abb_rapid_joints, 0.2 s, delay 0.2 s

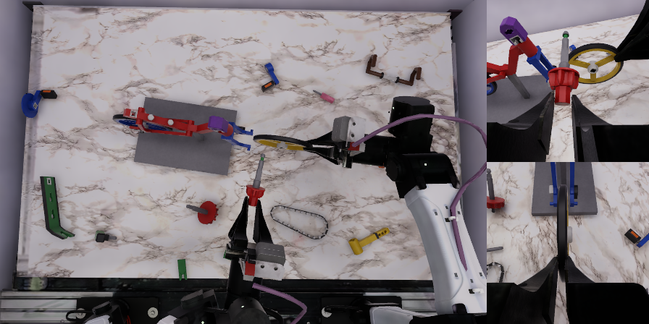R joints 2 103 80 -37 -68 -60, 393 -145 173, 17 93 -32, 98 -17 2, 10. L joints -72 88 57 24 -62 0, 272 -23 245, 99 -16 -6, -16 -98 -11, 16. Camera 301 0 853, 8 -1 -100, 0 -100 1
T_ROB_R: MoveAbsJ [1.6,103.4,79.9,-36.7,-67.7,-60.3], vmax, fine, tool0;
T_ROB_R: g_MoveTo 10.0;
T_ROB_L: MoveAbsJ [-71.5,87.7,56.6,24.3,-62.2,-0.3], vmax, fine, tool0;
T_ROB_L: g_MoveTo 15.5;

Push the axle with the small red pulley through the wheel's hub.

T_ROB_R: g_MoveTo 0.0;
T_ROB_L: MoveAbsJ [-69.5,95.7,50.9,21.2,-64.9,0.1], vmax, fine, tool0;
T_ROB_L: g_MoveTo 0.0;
